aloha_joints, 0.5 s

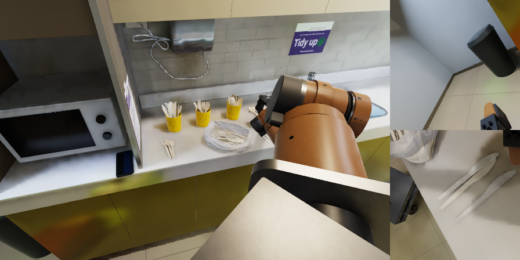R joints 101 -82 144 86 -51 -50 -127, 439 -997 55, 14 24 -96, 30 91 27, 31, tips -97 -79 144, -89 -107 149, -67 -125 145, -37 -90 43, -19 -109 34. L joints -84 -73 -134 33 -72 -84 41, 565 510 -243, 86 31 -41, 31 -95 -8, 151, tips -95 46 167, -183 208 115, -160 232 110, -37 90 43, -18 109 35. Torso joints 608. Base. Head -45 38. Camera 77 -41 689, 56 -55 -61, -71 -71 -1
[-1.463, -1.274, -2.333, 0.572, -1.262, -1.466, 0.714, 1.00, -0.095, 0.046, 0.167, -0.183, 0.208, 0.115, -0.160, 0.232, 0.110, -0.037, 0.090, 0.043, -0.018, 0.109, 0.035, 1.755, -1.429, 2.519, 1.499, -0.884, -0.880, -2.210, 0.21, -0.097, -0.079, 0.144, -0.089, -0.107, 0.149, -0.067, -0.125, 0.145, -0.037, -0.090, 0.043, -0.019, -0.109, 0.034, 0.608, 0.000, 0.000, 0.000, -0.787, 0.662]

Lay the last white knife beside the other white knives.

[-1.463, -1.274, -2.333, 0.572, -1.262, -1.466, 0.714, 1.00, -0.094, 0.046, 0.167, -0.183, 0.208, 0.116, -0.160, 0.232, 0.111, -0.037, 0.091, 0.043, -0.019, 0.109, 0.034, 1.742, -1.393, 2.485, 1.561, -0.820, -0.961, -2.260, 0.20, -0.097, -0.079, 0.144, -0.089, -0.107, 0.149, -0.067, -0.125, 0.145, -0.037, -0.090, 0.044, -0.019, -0.109, 0.034, 0.608, 0.000, 0.000, 0.000, -0.785, 0.661]
